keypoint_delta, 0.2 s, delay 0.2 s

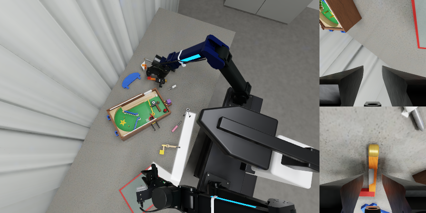R -5 943 463, -30 95 5, -14 1 -99, 33. L -69 747 -104, -71 64 29, 9 49 -87, 30. Camera 962, 0 96 28, 100 0 0

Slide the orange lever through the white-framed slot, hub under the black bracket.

R499503500499500496500500505 L500500500500501500500500500
